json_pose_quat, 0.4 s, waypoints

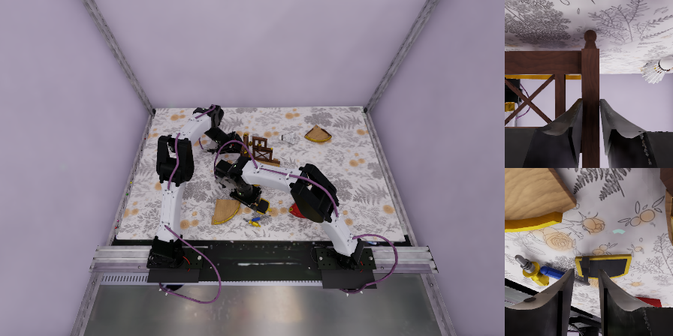R 198 19 29, -2 -5 -100, 85 -53 1, 26. L 429 64 80, -14 -62 -77, 98 -21 -1, 18. Camera -121 10 858, 51 2 -86, 1 -100 -2
{"right": {"position": [0.198, 0.019, 0.029], "rotation": [0.017, 0.875, 0.483, -0.019], "gripper": 0.026}, "left": {"position": [0.429, 0.064, 0.080], "rotation": [0.211, 0.731, 0.593, -0.266], "gripper": 0.018}}

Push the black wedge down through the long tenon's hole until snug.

{"right": {"position": [0.196, 0.016, 0.020], "rotation": [0.017, 0.876, 0.481, -0.029]}, "left": {"rotation": [0.217, 0.729, 0.594, -0.261], "gripper": 0.000}}
